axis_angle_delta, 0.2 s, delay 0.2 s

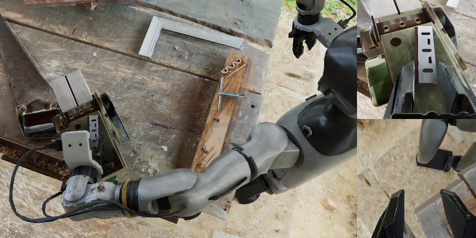R 206 -139 137, -33 -10 -94, -21 98 -3, 39. L 200 446 175, 78 -27 -57, -32 -95 2, 24. Camera -51 355 828, 31 -15 -94, -44 -90 0

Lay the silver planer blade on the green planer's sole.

right position: 0.0 0.0 -0.1; rotation: -0.12 0.82 -0.55 0.2; gripper: 4.0
left position: -0.5 0.5 -0.2; rotation: 0.49 0.42 0.76 1.6; gripper: 3.8
